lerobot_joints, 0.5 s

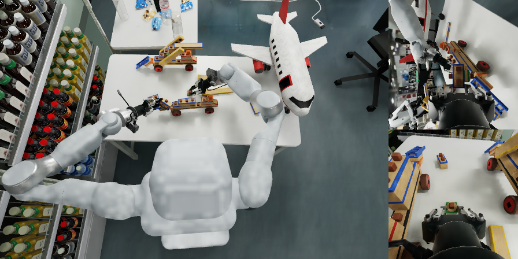R joints 20 65 -84 48 61 4 -54, 618 -32 14, 2 71 -71, 100 -3 0, 31. L joints -39 -13 91 -119 12 -6 11, 487 124 180, 54 -66 -52, -35 39 -85, 31. Camera -27 -25 1216, 32 -1 -95, -6 -100 -1
{"right_j1.pos": 19.8, "right_j2.pos": 65.4, "right_j3.pos": -84.1, "right_j4.pos": 47.7, "right_j5.pos": 60.6, "right_j6.pos": 4.2, "right_j7.pos": -54.2, "right_grip.pos": 34, "left_j1.pos": -38.6, "left_j2.pos": -13.1, "left_j3.pos": 91.2, "left_j4.pos": -118.9, "left_j5.pos": 12.2, "left_j6.pos": -5.9, "left_j7.pos": 10.8, "left_grip.pos": 35}

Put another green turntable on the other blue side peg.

{"right_j1.pos": 23.2, "right_j2.pos": 62.8, "right_j3.pos": -82.9, "right_j4.pos": 52.6, "right_j5.pos": 63.5, "right_j6.pos": -1.8, "right_j7.pos": -54.2, "right_grip.pos": 0, "left_j1.pos": -38.6, "left_j2.pos": -13.1, "left_j3.pos": 91.2, "left_j4.pos": -118.9, "left_j5.pos": 12.2, "left_j6.pos": -5.9, "left_j7.pos": 10.8, "left_grip.pos": 0}
